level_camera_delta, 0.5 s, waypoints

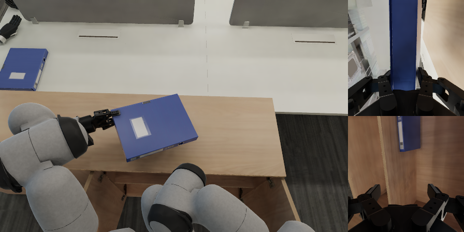R 20 1277 128, 9 53 84, 5 -85 53, 85. L -244 932 484, 95 0 32, 0 100 0, 40. Camera 1504, 0 89 46, 100 0 0

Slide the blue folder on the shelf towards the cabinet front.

R500500500 L503501497500500501460
